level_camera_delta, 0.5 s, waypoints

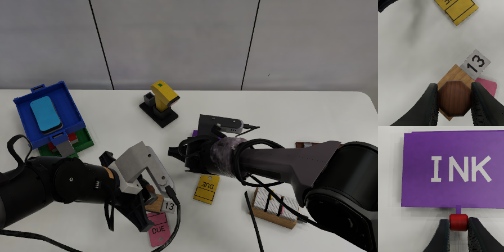R 40 656 391, 8 86 50, 99 1 -17, 13. L -81 553 248, 42 86 28, 55 1 -84, 24. Camera 688, 0 80 59, 100 0 0

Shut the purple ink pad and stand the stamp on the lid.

R502501498500500500518 L500500500500500500476
